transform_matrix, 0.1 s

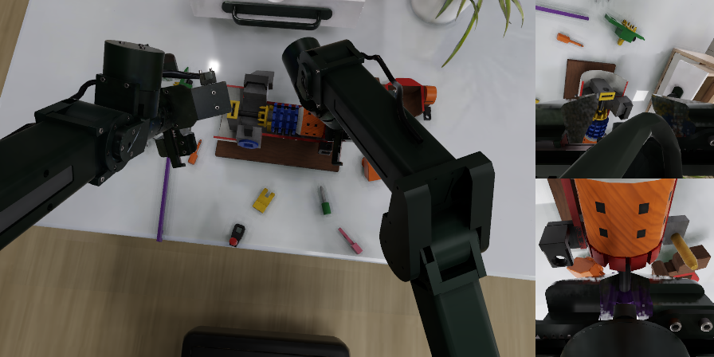R 487 -128 98, 11 -46 -88, 99 -6 15, 12. L 461 171 212, 55 -10 -83, 82 25 51, 69. Camera 207 12 773, 24 2 -97, 7 -100 0
right matrix: 0.120 0.986 0.113 0.487 0.888 -0.056 -0.456 -0.128 -0.444 0.155 -0.883 0.098; gripper: 0.012
left matrix: -0.152 0.823 0.548 0.461 0.964 0.247 -0.103 0.171 -0.220 0.512 -0.830 0.212; gripper: 0.069

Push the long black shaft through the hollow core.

right matrix: 0.117 0.987 0.106 0.487 0.893 -0.059 -0.446 -0.126 -0.434 0.147 -0.889 0.098; gripper: 0.052
left matrix: -0.150 0.823 0.548 0.461 0.964 0.245 -0.103 0.171 -0.219 0.512 -0.830 0.212; gripper: 0.070
